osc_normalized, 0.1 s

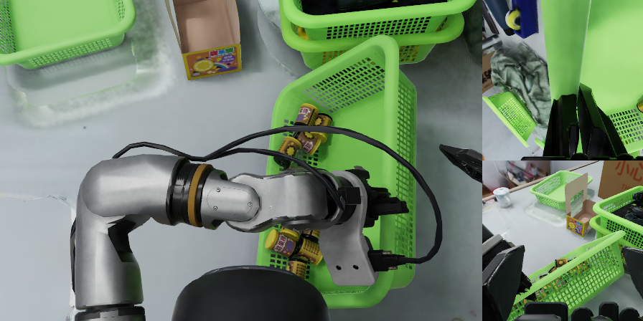R 258 -203 367, 58 74 -34, 78 -62 -3, 78. L 222 -143 232, 24 -66 -71, 10 75 -66, 3. Camera 7 3 862, 39 4 -92, 2 -100 -3

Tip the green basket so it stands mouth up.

[0.000, 0.000, 0.000, 0.000, 0.000, 0.000, -0.92, -0.011, 0.013, -0.035, 0.095, -0.009, 0.003, 1.00]
